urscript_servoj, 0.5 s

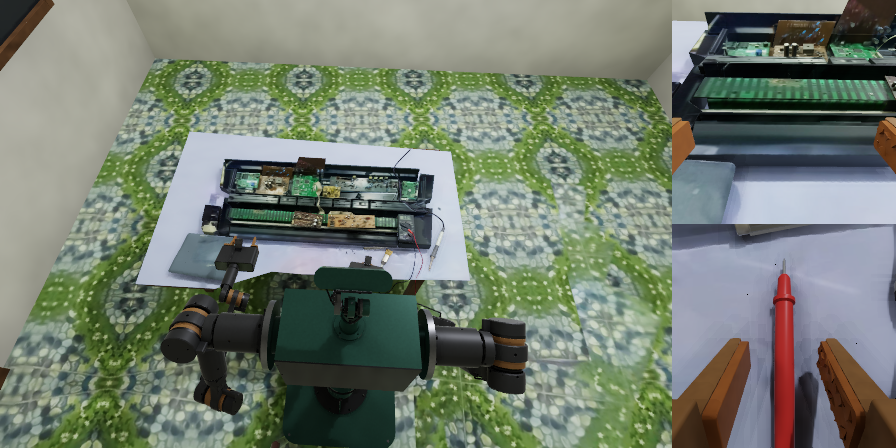R joints 120 -101 14 78 -19 -89 -96, 412 -84 24, 64 -9 -77, -15 -99 0, 27. L joints -63 -92 108 -135 29 35 -19, 434 418 158, 94 -1 -34, -1 -100 2, 72. Camera -181 20 1418, 49 3 -87, 6 -100 1
servoj([2.0883, -1.7563, 0.2508, 1.3535, -0.3361, -1.5562, -1.6800]) # right
rq_move(160) # right
servoj([-1.0943, -1.6079, 1.8836, -2.3631, 0.5002, 0.6121, -0.3271]) # left
rq_move(0) # left

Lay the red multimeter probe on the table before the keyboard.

servoj([2.0867, -1.7558, 0.2476, 1.3386, -0.3372, -1.5448, -1.6722]) # right
rq_move(159) # right
